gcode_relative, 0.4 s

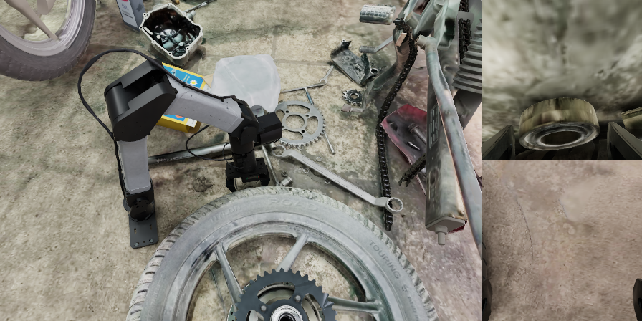R 273 -449 309, 49 -2 -87, -2 -100 1, 98. L 295 373 21, 4 -43 -90, 99 -12 10, 66. Camera 184 6 779, 12 53 -84, 97 -24 -1

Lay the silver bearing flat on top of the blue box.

T1 G91 G1 X0.0 Y0.0 Z0.0 A0.0 B0.0 C0.0 S98.2
T2 G91 G1 X-0.2 Y-0.5 Z0.0 A0.0 B0.0 C0.0 S11.2
